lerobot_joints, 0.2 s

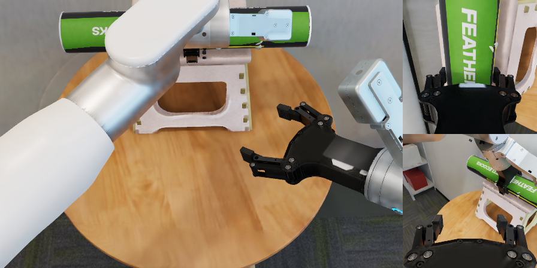R joints 101 71 -103 -123 89 16 2, 446 -73 355, 56 73 -39, 79 -61 -1, 70. L joints -82 -1 75 -40 20 39 -54, 708 31 249, 64 2 -77, -77 -3 -64, 67. Camera 157 4 859, 50 1 -87, 1 -100 -1
{"right_j1.pos": 100.5, "right_j2.pos": 71.5, "right_j3.pos": -102.9, "right_j4.pos": -123.3, "right_j5.pos": 88.8, "right_j6.pos": 15.9, "right_j7.pos": 1.6, "right_grip.pos": 99, "left_j1.pos": -81.7, "left_j2.pos": -1.0, "left_j3.pos": 74.9, "left_j4.pos": -39.7, "left_j5.pos": 20.0, "left_j6.pos": 39.3, "left_j7.pos": -53.8, "left_grip.pos": 95}

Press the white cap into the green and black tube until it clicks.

{"right_j1.pos": 102.7, "right_j2.pos": 77.5, "right_j3.pos": -101.8, "right_j4.pos": -127.1, "right_j5.pos": 90.1, "right_j6.pos": 19.3, "right_j7.pos": 1.3, "right_grip.pos": 100, "left_j1.pos": -81.4, "left_j2.pos": -1.3, "left_j3.pos": 74.9, "left_j4.pos": -39.5, "left_j5.pos": 19.9, "left_j6.pos": 39.3, "left_j7.pos": -53.5, "left_grip.pos": 36}
